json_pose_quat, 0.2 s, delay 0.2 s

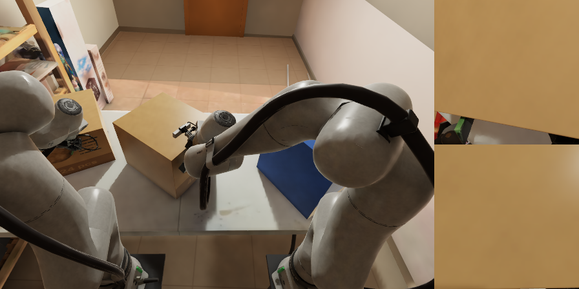R 377 89 167, 23 34 -91, 80 -59 -2, 91. L 430 640 156, 15 54 -83, 41 -80 -44, 91. Camera -230 22 919, 69 -4 -72, -1 -100 5
{"right": {"position": [0.377, 0.089, 0.167], "rotation": [0.102, -0.873, -0.439, -0.186], "gripper": 0.091}, "left": {"position": [0.430, 0.640, 0.156], "rotation": [0.260, -0.940, -0.180, -0.131], "gripper": 0.091}}

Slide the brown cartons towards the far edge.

{"right": {"position": [0.393, 0.125, 0.177], "rotation": [0.100, -0.881, -0.418, -0.198]}, "left": {"position": [0.453, 0.661, 0.161], "rotation": [0.255, -0.943, -0.158, -0.142], "gripper": 0.090}}
